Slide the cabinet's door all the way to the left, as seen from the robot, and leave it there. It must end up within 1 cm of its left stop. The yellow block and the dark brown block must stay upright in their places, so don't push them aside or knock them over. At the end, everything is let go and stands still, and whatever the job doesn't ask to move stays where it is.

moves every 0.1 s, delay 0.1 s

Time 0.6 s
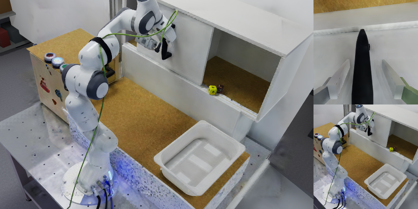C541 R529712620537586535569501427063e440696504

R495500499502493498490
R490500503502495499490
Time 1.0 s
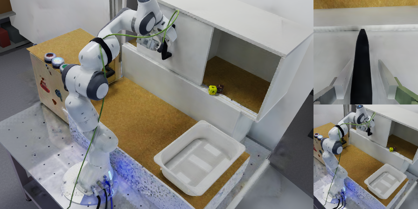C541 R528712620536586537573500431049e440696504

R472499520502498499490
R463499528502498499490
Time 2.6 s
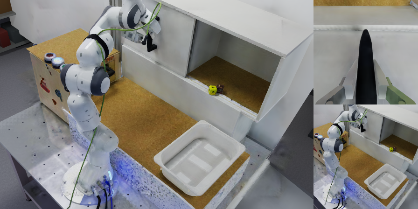C541 R509712637537585539574498433029e440696508

R485499512
R485499512
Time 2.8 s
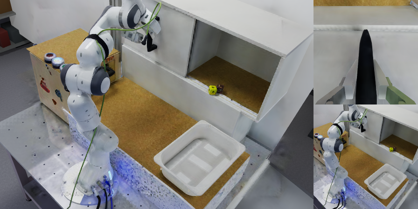C541 R509712637537585539574498433029e440696508

R485499512
R485499512
R485499512
R485499512
R485499512
R491499507501500502540
R497499502501500502540
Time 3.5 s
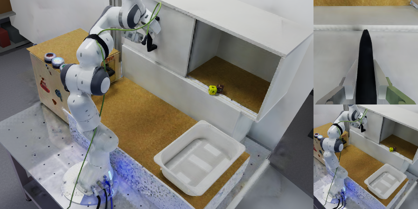C541 R508712637537585539574498433041e440696508

R498496498501500502539
R499494495501500502520
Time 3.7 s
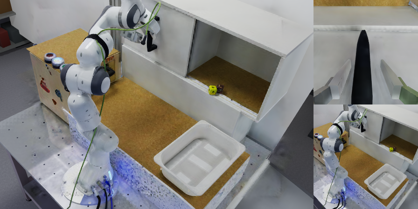C541 R507712638537585539574499433073e440696508

R491483488501500502507
R484473480
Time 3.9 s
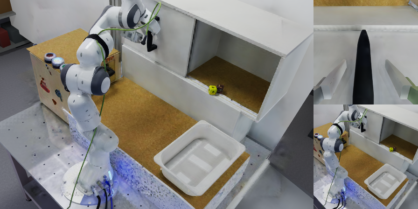C541 R508712638536585539574499433079e440696508

R475463471
R470456465
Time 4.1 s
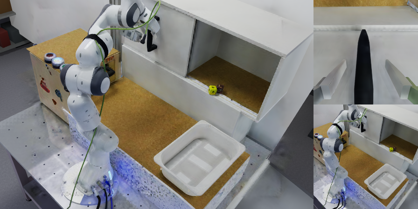C541 R506709636536585539574500432079e439696507

R471460467
R475467472
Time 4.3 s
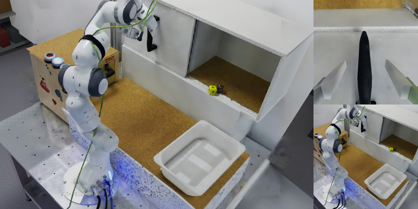C541 R501700630536584540573500432079e437697504

R483479480
R489488487
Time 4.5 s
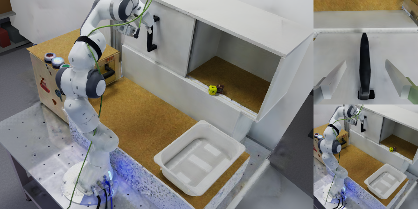C541 R499697627537584540573500432079e435697503

R494495493
R496499496
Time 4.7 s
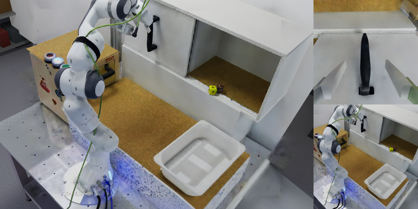C541 R498695626537584540573500432079e435697502

R496500497
R496500497
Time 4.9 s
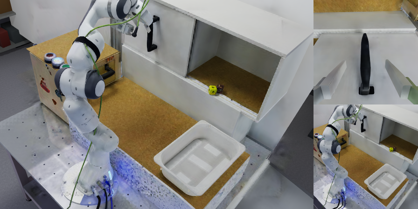C541 R497695626537584540573500432079e435697502

R496500497
R496500497
R497499497
R498498497
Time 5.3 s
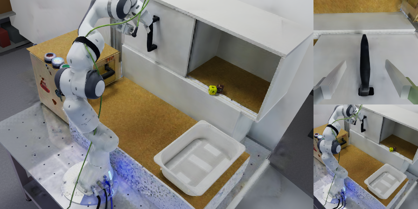C541 R497695626536585539574501432079e435697502

R499498498
hold
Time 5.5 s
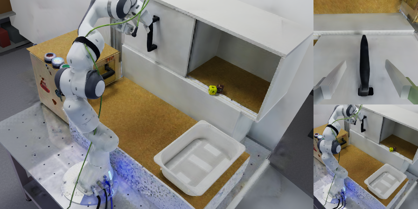C541 R497695625535585539574501433079e435697502

hold
hold
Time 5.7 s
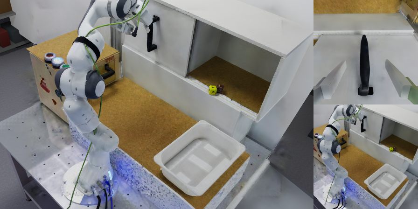C541 R496695625535585540574501433079e435697502

hold
hold
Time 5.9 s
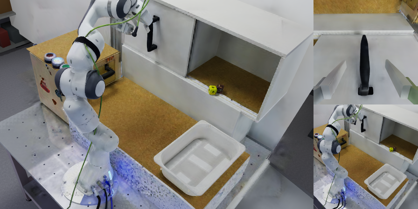C541 R496695625535585540574501433079e435697502

hold
hold
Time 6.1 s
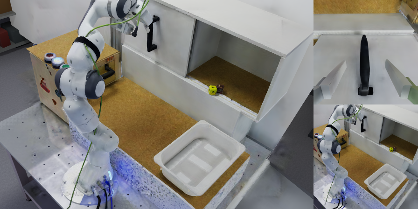C541 R496695625535585540574501433079e435697502

hold
hold
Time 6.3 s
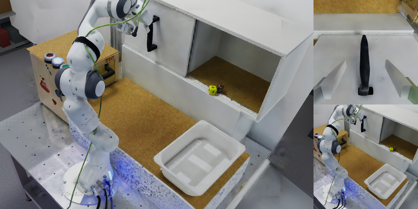C541 R496695625535585540574501433079e435697502

hold
hold
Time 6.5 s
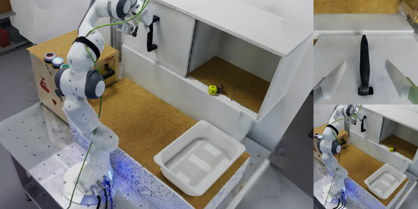C541 R496695625535585540574501433079e435697502

hold
hold
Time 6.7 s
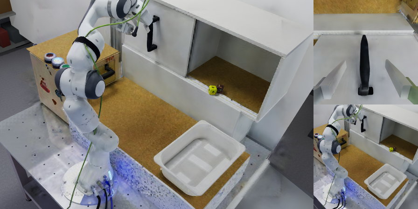C541 R496695625535585540574501433079e435697502

hold
hold
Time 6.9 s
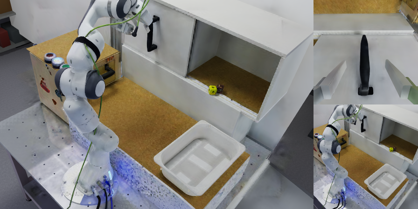C541 R496695625535585540574501433079e435697502

done
